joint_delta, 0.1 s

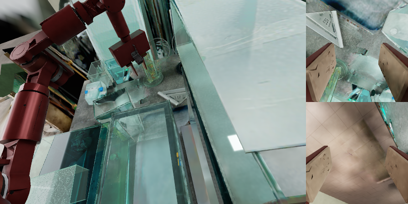R joints 96 64 -25 -102 140 102 -28, 349 -348 487, 5 -22 -97, 100 0 6, 54. L joints -46 56 9 -66 -103 95 82, 674 439 310, 2 -2 -100, -91 41 -2, 41. Base. Head 34 54. Camera 310 36 678, 45 50 -74, 50 -83 -26

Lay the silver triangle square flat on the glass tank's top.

R500500500500500500500499 L526523579511483390483501 B500500500 E499500
